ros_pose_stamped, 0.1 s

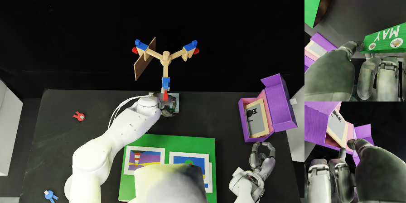R 422 -404 109, 99 5 -15, 0 95 32, 12, tips -43 -87 194, -40 -103 193, -22 -77 99, -1 -79 92, 17 -86 81. L 584 -40 67, -12 -42 -90, 99 1 -14, 8, tips -40 90 191, -40 105 192, -20 76 100, 0 78 94, 19 84 83. Camera 49 44 1232, 45 1 -90, 2 -100 -1
right_pose: {position: {x: 0.4215, y: -0.4037, z: 0.1089}, orientation: {x: 0.106, y: 0.752, z: 0.123, w: 0.639}}
right_gripper: {position: 0.0122}
right_thumb: {thumb_x: -0.0430, thumb_y: -0.0872, thumb_z: 0.1939}
right_index: {index_x: -0.0395, index_y: -0.1030, index_z: 0.1933}
right_middle: {middle_x: -0.0216, middle_y: -0.0770, middle_z: 0.0994}
right_ring: {ring_x: -0.0013, ring_y: -0.0793, ring_z: 0.0920}
right_little: {little_x: 0.0166, little_y: -0.0856, little_z: 0.0806}
left_pose: {position: {x: 0.5839, y: -0.0401, z: 0.0668}, orientation: {x: 0.673, y: 0.705, z: -0.198, w: 0.102}}
left_gripper: {position: 0.0084}
left_thumb: {thumb_x: -0.0396, thumb_y: 0.0898, thumb_z: 0.1907}
left_index: {index_x: -0.0399, index_y: 0.1053, index_z: 0.1916}
left_middle: {middle_x: -0.0203, middle_y: 0.0759, middle_z: 0.0999}
left_ring: {ring_x: -0.0001, ring_y: 0.0775, ring_z: 0.0939}
left_little: {little_x: 0.0188, little_y: 0.0844, little_z: 0.0830}

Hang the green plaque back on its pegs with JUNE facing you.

right_pose: {position: {x: 0.4215, y: -0.4038, z: 0.1091}, orientation: {x: 0.106, y: 0.752, z: 0.124, w: 0.639}}
right_gripper: {position: 0.0140}
right_thumb: {thumb_x: -0.0426, thumb_y: -0.0880, thumb_z: 0.1934}
right_index: {index_x: -0.0392, index_y: -0.1022, index_z: 0.1929}
left_pose: {position: {x: 0.5797, y: -0.0395, z: 0.0679}, orientation: {x: 0.673, y: 0.705, z: -0.199, w: 0.103}}
left_gripper: {position: 0.0000}
left_thumb: {thumb_x: -0.0397, thumb_y: 0.0897, thumb_z: 0.1907}
left_middle: {middle_x: -0.0204, middle_y: 0.0760, middle_z: 0.0999}
